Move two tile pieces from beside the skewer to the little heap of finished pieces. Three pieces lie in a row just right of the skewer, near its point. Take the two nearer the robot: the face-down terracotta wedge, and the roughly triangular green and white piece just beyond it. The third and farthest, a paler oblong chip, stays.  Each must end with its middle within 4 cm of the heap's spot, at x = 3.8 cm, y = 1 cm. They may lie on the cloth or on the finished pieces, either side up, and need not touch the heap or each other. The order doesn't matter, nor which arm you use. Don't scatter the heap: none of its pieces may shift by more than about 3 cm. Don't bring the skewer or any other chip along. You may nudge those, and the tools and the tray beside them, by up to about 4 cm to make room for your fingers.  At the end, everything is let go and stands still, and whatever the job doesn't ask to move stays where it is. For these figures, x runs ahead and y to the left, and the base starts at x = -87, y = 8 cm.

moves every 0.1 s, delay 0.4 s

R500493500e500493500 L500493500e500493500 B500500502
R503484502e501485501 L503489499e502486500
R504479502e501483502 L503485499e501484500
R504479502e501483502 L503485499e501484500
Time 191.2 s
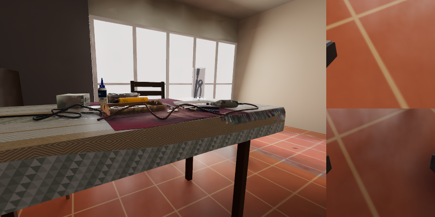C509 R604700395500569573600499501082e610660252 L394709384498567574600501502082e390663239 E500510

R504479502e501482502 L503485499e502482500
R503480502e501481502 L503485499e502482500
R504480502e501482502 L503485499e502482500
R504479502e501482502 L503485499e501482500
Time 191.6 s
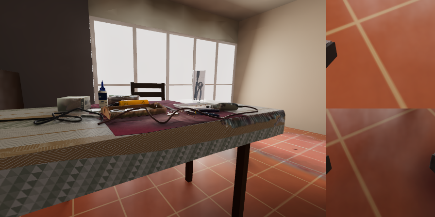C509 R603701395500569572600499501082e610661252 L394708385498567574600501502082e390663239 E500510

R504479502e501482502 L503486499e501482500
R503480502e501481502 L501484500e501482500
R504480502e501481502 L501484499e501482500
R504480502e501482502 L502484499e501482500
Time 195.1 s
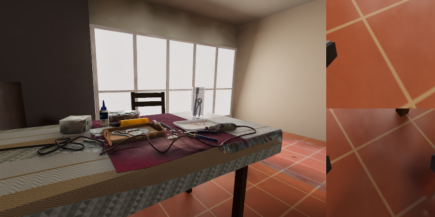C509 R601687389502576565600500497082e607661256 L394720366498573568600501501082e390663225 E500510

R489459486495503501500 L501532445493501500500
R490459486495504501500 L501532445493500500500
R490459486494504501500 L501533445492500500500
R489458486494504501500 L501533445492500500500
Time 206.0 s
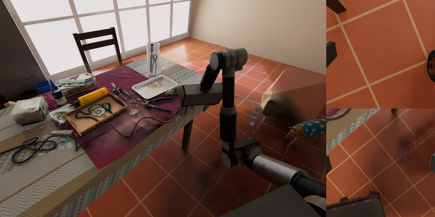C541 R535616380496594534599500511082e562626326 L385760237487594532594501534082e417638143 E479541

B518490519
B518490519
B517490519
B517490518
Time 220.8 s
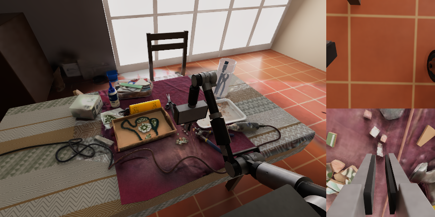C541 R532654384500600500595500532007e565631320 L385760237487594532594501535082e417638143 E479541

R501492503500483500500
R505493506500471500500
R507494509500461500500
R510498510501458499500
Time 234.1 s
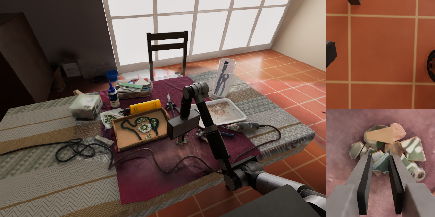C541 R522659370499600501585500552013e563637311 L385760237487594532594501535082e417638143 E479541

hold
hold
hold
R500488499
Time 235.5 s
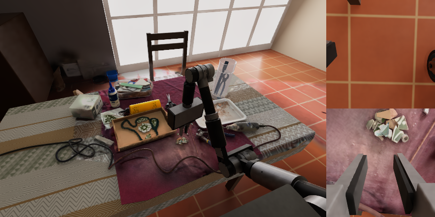C541 R523638365500600500585500552021e559630320 L385760237487594532594501535082e417638143 E479541

hold
hold
hold
hold
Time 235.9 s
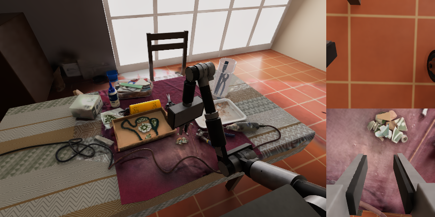C541 R523637365500600501585500552021e558629320 L385760237487594532594501535082e417638143 E479541

hold
hold
hold
hold
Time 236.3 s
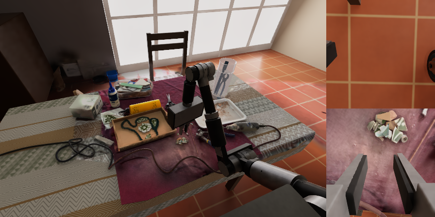C541 R523637365500600501585500552021e558629320 L385760237487594532594501535082e417638143 E479541

hold
hold
hold
hold
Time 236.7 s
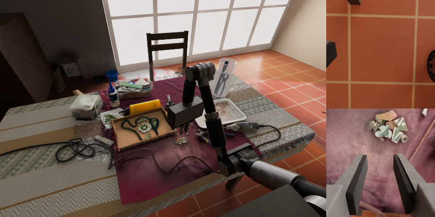C541 R523637365500600501585500552021e558629320 L385760237487594532594501535082e417638143 E479541

done
